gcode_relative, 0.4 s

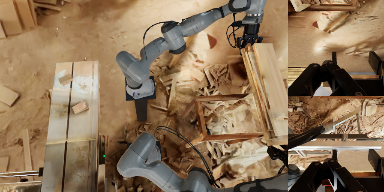R -676 -253 425, 0 69 -72, -100 0 0, 56. L -677 262 422, -1 -69 -72, 100 -2 0, 56. Camera -33 322 1355, -2 -35 -94, -100 7 0

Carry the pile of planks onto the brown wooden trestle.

T1 G91 G1 X-23.2 Y-1.4 Z-43.5 A0.4 B0.0 C0.0 S56.2
T2 G91 G1 X-23.2 Y-1.4 Z-43.6 A-0.5 B-0.1 C-0.2 S56.2
